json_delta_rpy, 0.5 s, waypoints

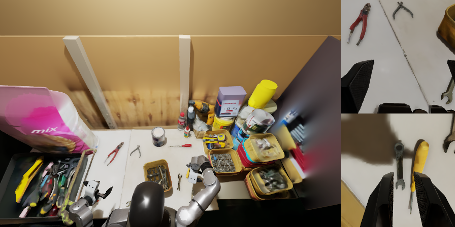R 280 -222 73, -2 -2 -100, 23 97 -3, 20. L 160 291 187, 76 -27 -59, -31 -95 4, 82. Camera -50 -61 1051, 66 0 -75, 3 -100 2

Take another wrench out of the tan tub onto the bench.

{"right": {"position": {"x": -0.1, "y": 19.2, "z": 20.3}, "rotation": {"roll": 0.5, "pitch": -0.1, "yaw": 3.9}, "grip": 0.26}, "left": {"position": {"x": 0.0, "y": 0.1, "z": 0.0}, "rotation": {"roll": 0.1, "pitch": 0.0, "yaw": 0.0}}}
